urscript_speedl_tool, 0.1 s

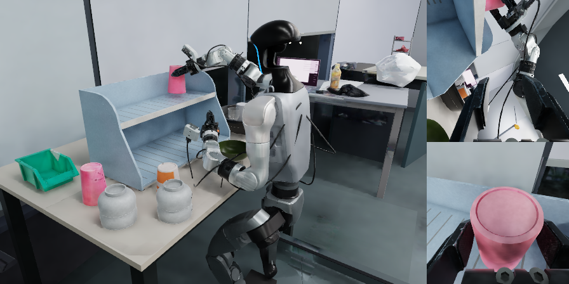R -154 226 1319, -91 38 20, 24 7 97, 64. L -16 346 1098, -5 -45 89, 24 -87 -43, 36. Camera 528, 0 37 93, 100 0 0

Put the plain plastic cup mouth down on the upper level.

speedl(in_tool([-0.019, 0.009, 0.034, -0.11, -0.13, -0.15]), a=5) # right
rq_move(113) # right
speedl(in_tool([0.000, 0.000, 0.000, 0.00, 0.00, 0.00]), a=5) # left
rq_move(145) # left
